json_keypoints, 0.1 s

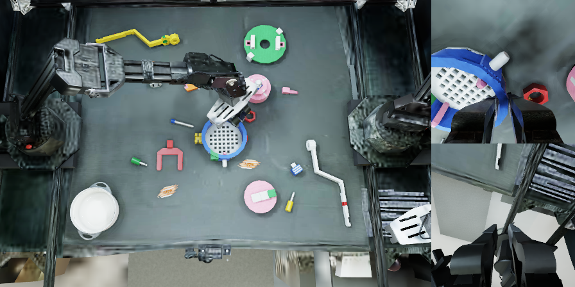R -270 -399 184, -25 7 -97, 25 -96 -13, 13. L 31 -65 30, -19 -12 -97, 73 -69 -6, 7. Camera -264 -1 990, 24 0 -97, -1 -100 0
{"right": {"points": [-239.5, -407.1, 300.2, -273.8, -383.5, 186.5, -265.8, -414.8, 182.2]}, "left": {"points": [54.0, -50.6, 146.4, 40.6, -74.3, 28.8, 21.0, -55.8, 30.4]}}

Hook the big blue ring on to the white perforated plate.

{"right": {"points": [-239.6, -407.1, 300.2, -273.6, -384.0, 186.4, -265.9, -414.3, 182.3]}, "left": {"points": [54.7, -45.9, 144.6, 38.8, -71.1, 28.0, 24.3, -57.4, 28.7]}}
